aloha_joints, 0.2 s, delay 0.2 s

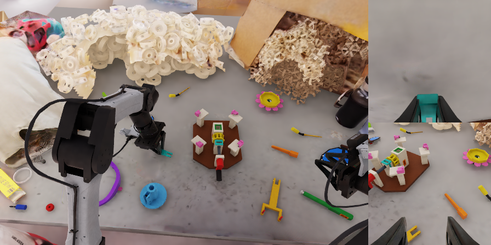R joints -47 88 64 -61 -65 -83, 298 -326 198, 70 59 -41, 64 -77 -1, 37. L joints -7 122 89 -60 17 -81, 378 133 27, -8 -29 -95, 96 -27 0, 17. Camera -66 -12 752, 62 8 -78, 13 -99 0
[-0.122, 2.132, 1.555, -1.044, 0.304, -1.411, 0.17, -0.828, 1.531, 1.119, -1.056, -1.142, -1.447, 0.38]

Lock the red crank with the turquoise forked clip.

[-0.198, 2.040, 1.696, -1.180, 0.189, -1.320, 0.00, -0.828, 1.531, 1.119, -1.056, -1.142, -1.447, 0.39]
